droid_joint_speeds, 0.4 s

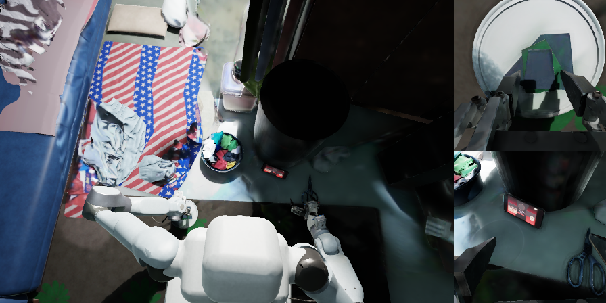R joints -122 48 42 113 33 -1 -6, 293 -340 219, 78 20 -59, 26 -97 0, 101. L joints 13 -34 91 -100 -119 5 -39, 191 274 28, 0 0 -100, 4 -100 0, 46. Camera 58 36 1570, 32 1 -95, 6 -100 1

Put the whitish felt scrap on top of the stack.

[0.00, 0.00, 0.00, 0.00, 0.00, 0.00, 0.00, 0.00, -0.03, -0.25, -0.05, -0.20, -0.06, -0.06, -0.36, 0.47]
